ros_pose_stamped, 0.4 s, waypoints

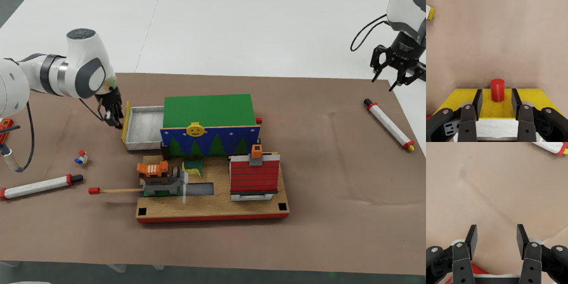R 625 -495 263, -1 0 -100, -71 -70 1, 51. L 603 345 75, -1 0 -100, 100 8 -1, 44. Camera -2 -10 827, 57 2 -82, 4 -100 0
right_pose: {position: {x: 0.6255, y: -0.4951, z: 0.2632}, orientation: {x: 0.922, y: -0.386, z: -0.002, w: 0.003}}
right_gripper: {position: 0.0510}
left_pose: {position: {x: 0.6027, y: 0.3453, z: 0.0752}, orientation: {x: -0.676, y: -0.737, z: 0.003, w: 0.002}}
left_gripper: {position: 0.0442}

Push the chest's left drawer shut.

right_pose: {position: {x: 0.6257, y: -0.4952, z: 0.2631}, orientation: {x: 0.922, y: -0.386, z: -0.002, w: 0.003}}
right_gripper: {position: 0.0511}
left_pose: {position: {x: 0.6042, y: 0.3306, z: 0.0762}, orientation: {x: -0.676, y: -0.737, z: 0.003, w: 0.002}}
left_gripper: {position: 0.0436}
